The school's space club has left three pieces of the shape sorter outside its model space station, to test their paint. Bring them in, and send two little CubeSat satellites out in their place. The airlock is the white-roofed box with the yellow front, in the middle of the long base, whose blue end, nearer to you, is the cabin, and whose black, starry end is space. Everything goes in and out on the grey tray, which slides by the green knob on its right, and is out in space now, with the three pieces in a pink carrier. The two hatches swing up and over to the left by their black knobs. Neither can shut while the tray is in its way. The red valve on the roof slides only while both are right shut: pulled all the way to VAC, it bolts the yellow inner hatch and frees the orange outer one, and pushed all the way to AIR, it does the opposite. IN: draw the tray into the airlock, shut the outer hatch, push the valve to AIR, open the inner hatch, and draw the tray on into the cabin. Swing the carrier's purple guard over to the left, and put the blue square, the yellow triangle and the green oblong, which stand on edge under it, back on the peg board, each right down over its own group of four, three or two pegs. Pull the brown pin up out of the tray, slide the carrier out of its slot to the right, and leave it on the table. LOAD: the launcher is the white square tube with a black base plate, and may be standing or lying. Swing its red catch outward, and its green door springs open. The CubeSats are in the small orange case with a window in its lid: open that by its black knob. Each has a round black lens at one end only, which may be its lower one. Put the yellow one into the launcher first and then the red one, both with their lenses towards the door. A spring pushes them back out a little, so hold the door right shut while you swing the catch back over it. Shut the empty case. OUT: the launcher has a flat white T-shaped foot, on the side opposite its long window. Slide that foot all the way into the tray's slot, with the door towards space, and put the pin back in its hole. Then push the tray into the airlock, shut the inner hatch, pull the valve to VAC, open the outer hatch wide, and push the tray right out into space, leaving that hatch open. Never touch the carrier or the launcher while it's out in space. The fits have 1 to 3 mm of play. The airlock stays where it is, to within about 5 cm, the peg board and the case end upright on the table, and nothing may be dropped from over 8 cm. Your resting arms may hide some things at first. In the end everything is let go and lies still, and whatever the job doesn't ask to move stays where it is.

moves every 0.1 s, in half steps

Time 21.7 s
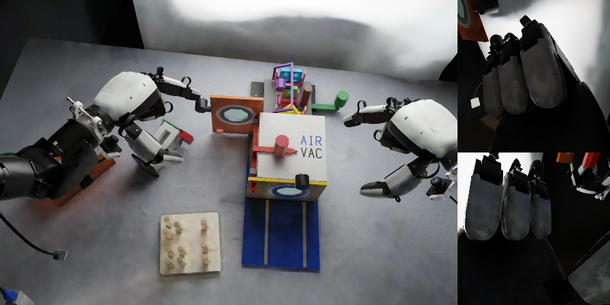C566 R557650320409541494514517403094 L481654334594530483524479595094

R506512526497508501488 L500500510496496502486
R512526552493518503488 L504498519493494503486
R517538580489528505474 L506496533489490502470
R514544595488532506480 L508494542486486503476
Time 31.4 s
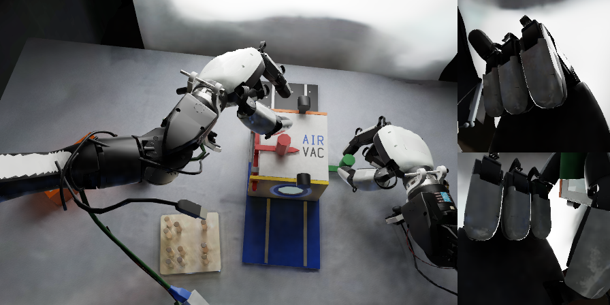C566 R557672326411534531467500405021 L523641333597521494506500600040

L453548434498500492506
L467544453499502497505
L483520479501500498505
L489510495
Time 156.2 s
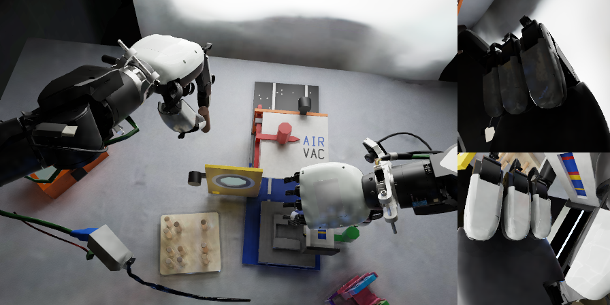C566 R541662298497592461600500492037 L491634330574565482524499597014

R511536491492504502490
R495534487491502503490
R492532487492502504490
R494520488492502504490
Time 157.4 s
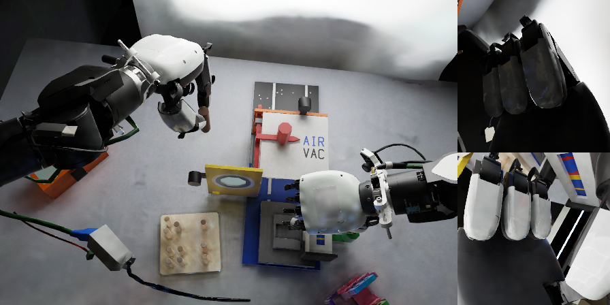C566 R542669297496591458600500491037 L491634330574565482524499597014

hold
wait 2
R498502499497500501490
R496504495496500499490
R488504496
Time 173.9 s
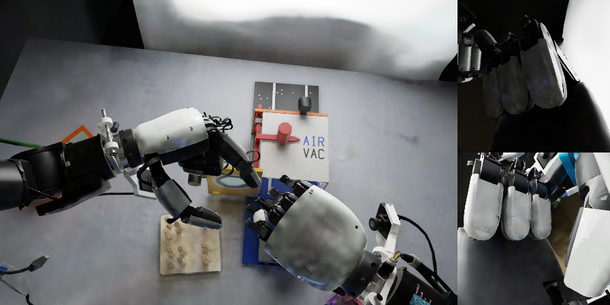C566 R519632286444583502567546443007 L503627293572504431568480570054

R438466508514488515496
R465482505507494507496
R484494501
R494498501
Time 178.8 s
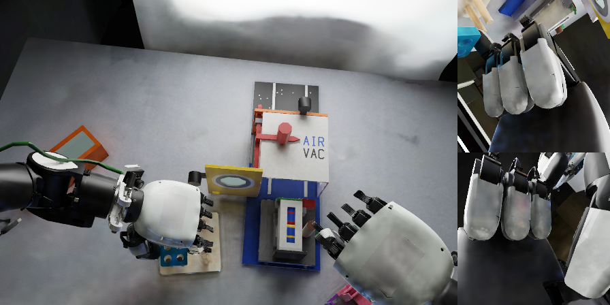C566 R539627276451587497562533429017 L479669284504577437600499506042

R504500501 L498510499
hold
hold
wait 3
L499506502498502499490
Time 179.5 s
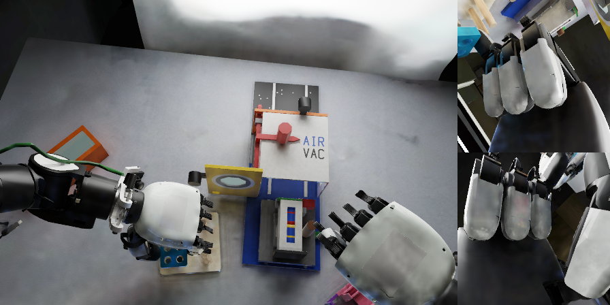C566 R539627276451587498562533428017 L479669284504577437600499506042

L499510502
L500514500
L501514498
L499516497
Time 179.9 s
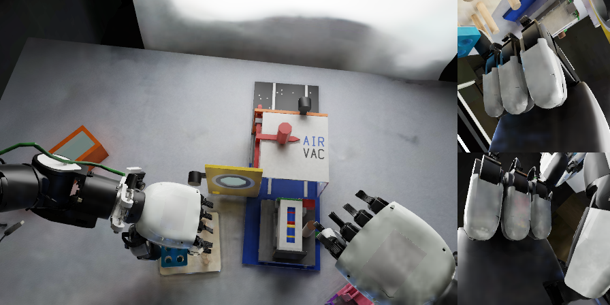C566 R539627276451587498562533428017 L479672284504577436600499506042

L498516499
L499510497
L501504498
hold
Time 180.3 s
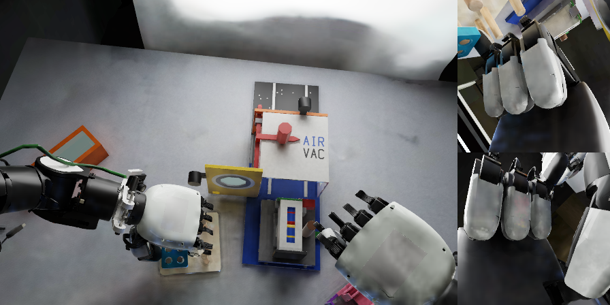C566 R539627276451587498562533428017 L479673284504577436600499505042

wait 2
R510476517508502506500 L500500500498500499517
R522452532518504510500 L500500500498500499517
R547432547523506513500 L498502499500500500514
R566424553523508516500 L498502499500502500509
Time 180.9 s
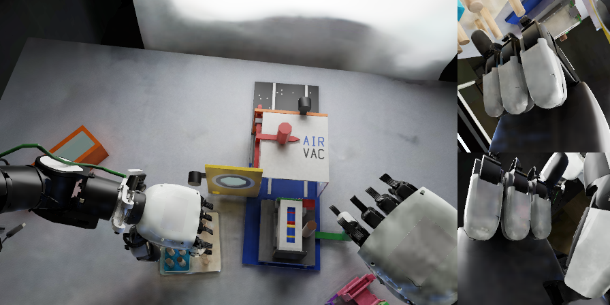C566 R542621280446584503559541430017 L479673284504577436600499505046

R594442553514516515500 L500500500500500500506
R611466547501520513500 L500500500500500500505
R619498536486524510500 L501478503500500500505
R620516534478524507500 L503458507
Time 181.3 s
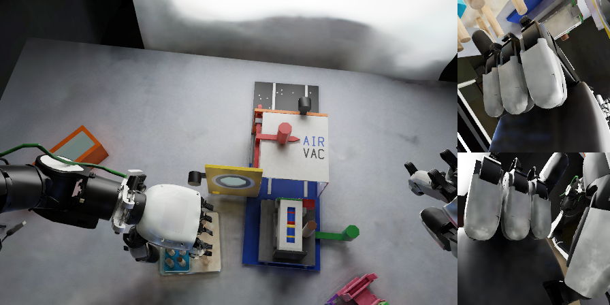C566 R562613289437577511544547423018 L479672284504576435600500505049

R618532526469526506500 L536440501506512495495
R617538525468528504500 L563436493511522491494
R616540522465532505500 L591436481515530486491
R616542519465532505500 L607440472516534484492
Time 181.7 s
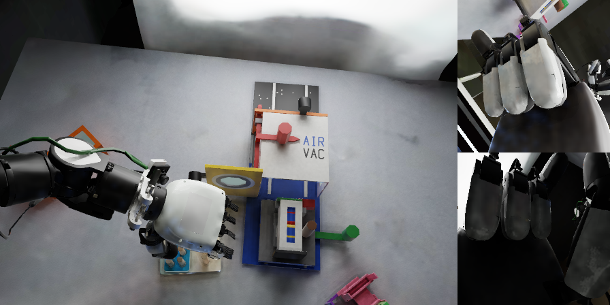C566 R580619292434575506527531409018 L487662282499578438600496494047

R592530518474526502500 L617448469516538484489
R565524511483518500500 L620454467514540483492
R529512508493508500500 L623464466514540483489
R506508502 L624472462514542483492
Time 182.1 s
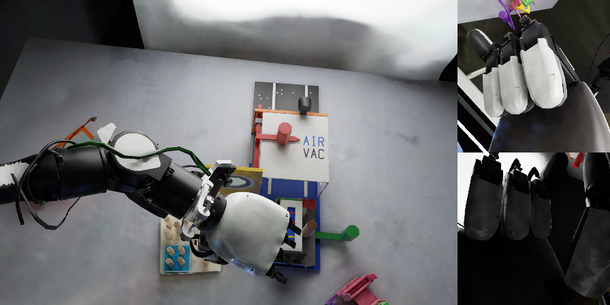C566 R595623294434575506514520403018 L510653277492585448594488467033

R497504501 L627488461514542483489
R496504499 L629498458513542485492
R497502501 L628514455513542485491
R497504501 L627522454513544485494
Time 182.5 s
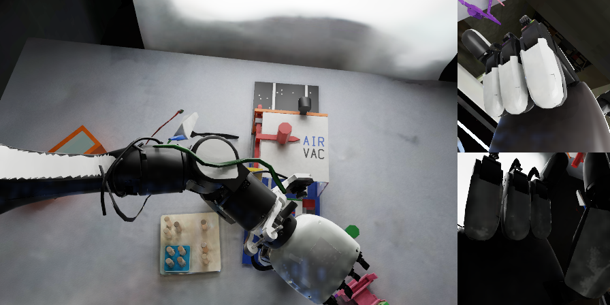C566 R594623294434575505514519403018 L532654272489591460581484443023

L622536451511542488500
L619544451511540488500
L613548452510538490500
L606552452508536491500
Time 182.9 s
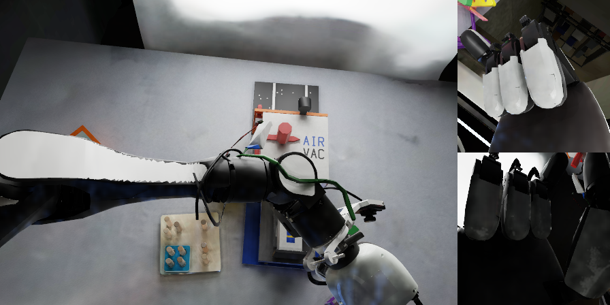C566 R594623294433574505514519403018 L552662266488595471563484424021

L581540461506526495500
L557526467502518497500
L528512478499510497500
L511506491
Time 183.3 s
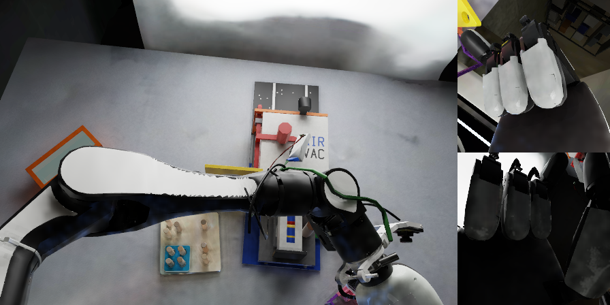C566 R594623294433574505514519403018 L562666262488596474555485418021

hold
hold
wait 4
L506516499
L513532499
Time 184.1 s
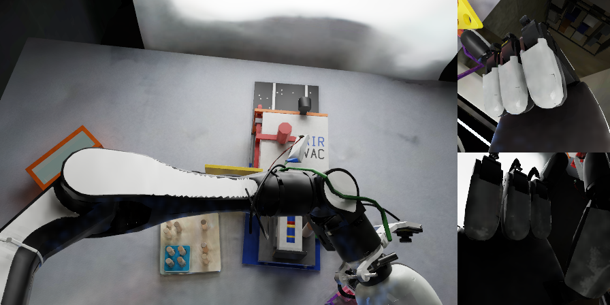C566 R594623294433574505514519403018 L562667262488596474554484418021

L512534496
L509528494
L507512493
L503504495
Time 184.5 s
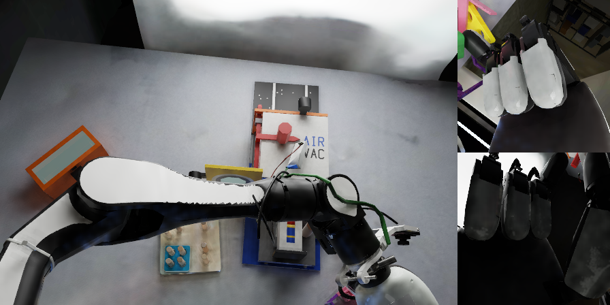C566 R594623294433574505514519403018 L563673262488596474555485418021

L502500497500502500480
L501498498500502500480
L501498498500500500489
hold
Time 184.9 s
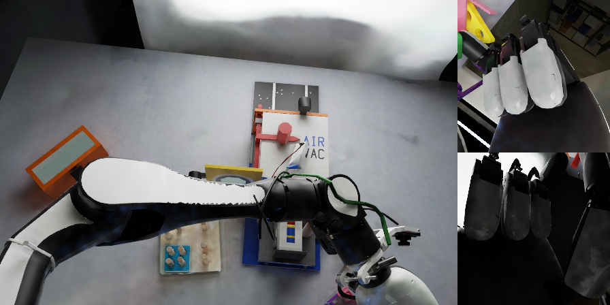C566 R594623294433574505514519403018 L563673262487596474555485418006

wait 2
L500490500
L501480503
L501468503
L502460504
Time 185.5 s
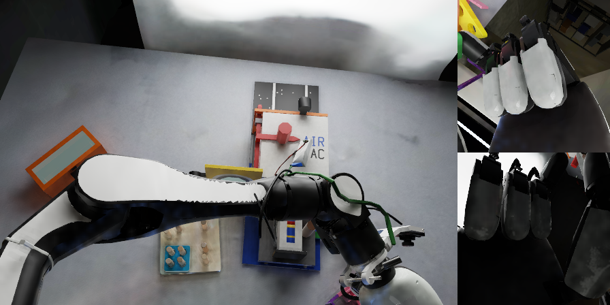C566 R594623294433574505514519403018 L564669261487596473554484417006

L501450503
L499444504
L500462507
L500484507
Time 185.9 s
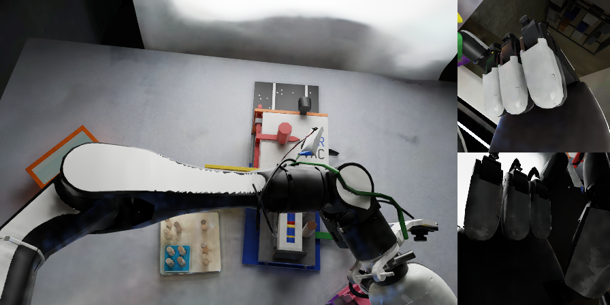C566 R594623294433574505514519403018 L564661261488596474554484417006

L498500506
L496502502
hold
R472498505500500510507 L481488506495490494498
R443498512504500519507 L465476508488480489498
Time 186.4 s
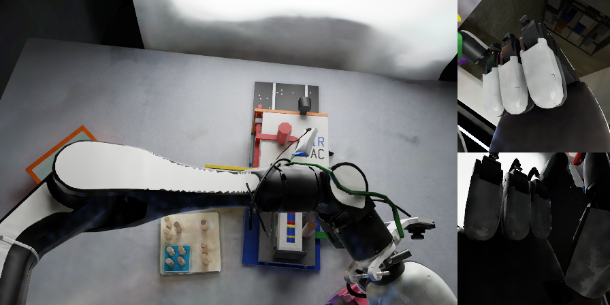C566 R594623294433574505513519403018 L564660261490596473555483419006

R410496521506498531511 L439458521481468485498
R387502519503496538511 L423448534478460482498
R379504521499496540514 L408438548476450481498
R378506518497494539512 L401434558478444482498
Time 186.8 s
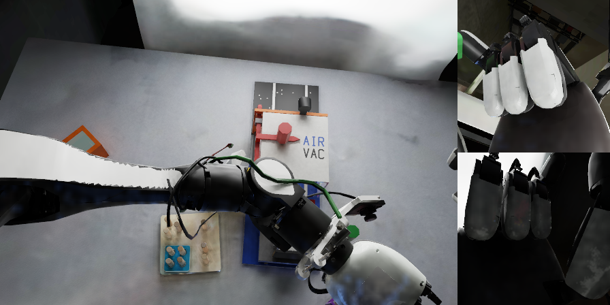C566 R578622299418557508508524403025 L554650263511591459568463436006

R377504519497494539514 L398434566483442486498
R376502521495492538511 L401434570486442488498
R374502520494490537509 L412434578490442490498
R374502520494490537507 L422434585494444491498
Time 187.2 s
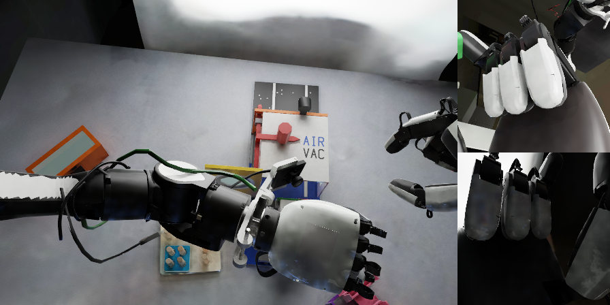C566 R555622304406533506503524403034 L537635276539583460581449472006

R398502514494490530506 L443438597502448494498
R421504509495490521505 L457442604508452496498
R456502504496494512505 L489456611520458499498
R478500500498496506505 L514468610528466502498
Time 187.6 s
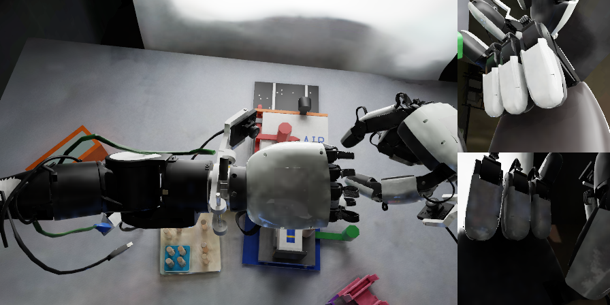C566 R543623306402522501504521402035 L531625296550585482585448492006

R491498499501498503505 L526486579523480502498
R497498501500500500505 L531496550518490503498
L521500519508498503498
L513498502
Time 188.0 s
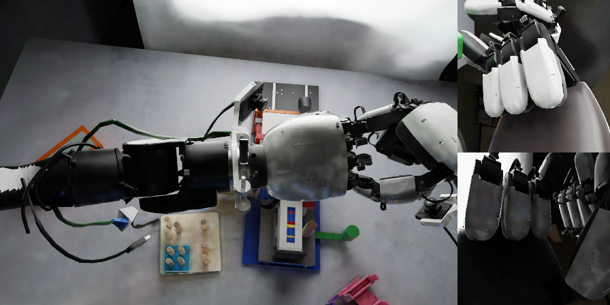C566 R543623306402521500504521402035 L535625305549587495587451493006

L506496502
L503498502
hold
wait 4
R490508500
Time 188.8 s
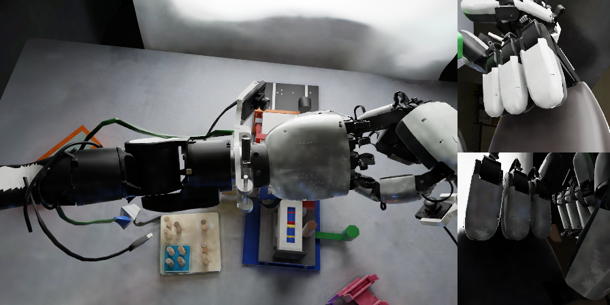C566 R543623306402522501504521402035 L535624306549587495587451493006

R482514502
R476518500
R475518497499498504500
R478516497
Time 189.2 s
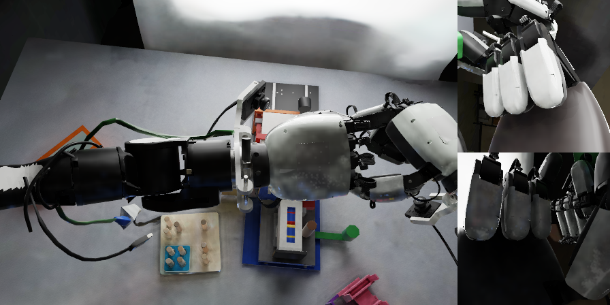C566 R541624307402521502503522402035 L535624306549587495587451493006

R483512496
R485510497
R486512500
R484514499
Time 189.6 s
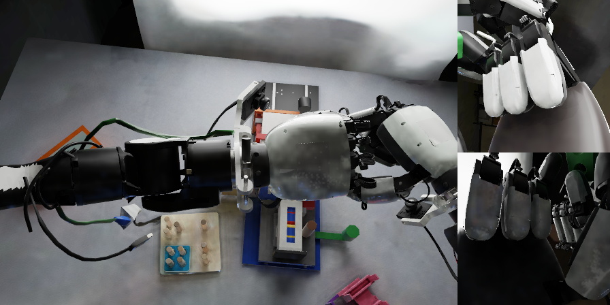C566 R538626307402520502503522403035 L535624306549587495587451493006

R487510498
R492506497
R497502498
R497502498500500500463
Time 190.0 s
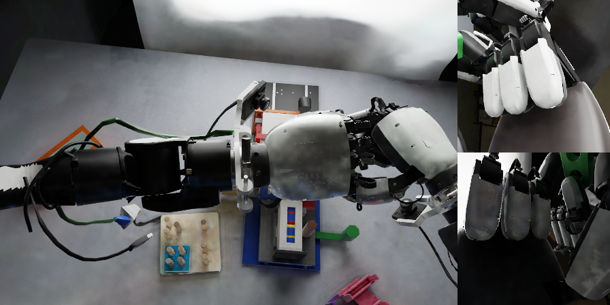C566 R537627307402520501503522402035 L535624306549587495587451493006

R497502498500500500463
R497502498500498500477
R498502499500498500480
R498502499498500499480
